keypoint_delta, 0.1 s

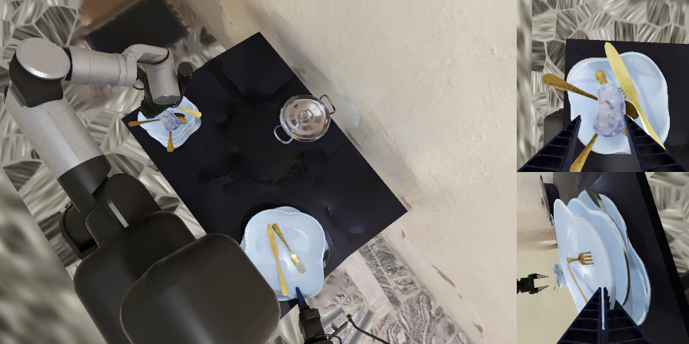R 121 1027 -107, -15 51 85, 9 86 -50, 5. L -317 954 449, -33 93 16, 71 14 68, 57. Camera 1098, 0 97 25, 100 0 0

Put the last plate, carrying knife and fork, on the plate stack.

R499506501501504497500495502 L500500500496499497502501503
